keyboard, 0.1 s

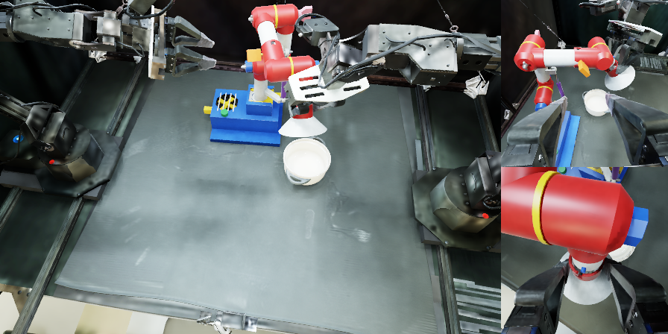R 95 513 461, -33 89 32, 91 20 37, 41. L -84 431 529, 95 30 12, 13 -2 -99, 48. Camera 777, -1 84 54, 100 2 0

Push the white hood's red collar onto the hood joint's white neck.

R> r2 w1 x41
